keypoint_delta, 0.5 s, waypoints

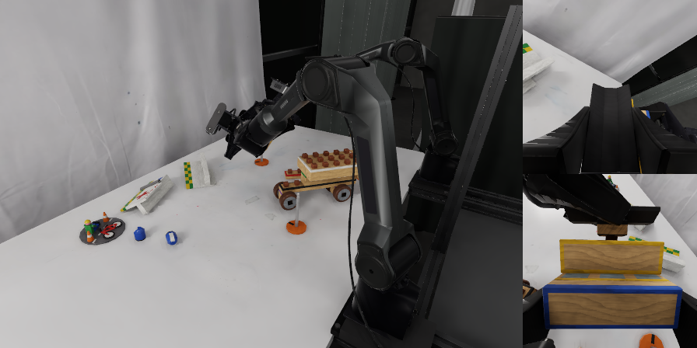R 7 319 894, -68 61 -41, -57 -8 82, 95. L -62 300 844, -19 22 96, 52 -81 29, 43. Camera 497, 0 47 88, 100 0 0

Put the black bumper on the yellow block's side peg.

R499492496474493532521500464 L508506503485542487530472512
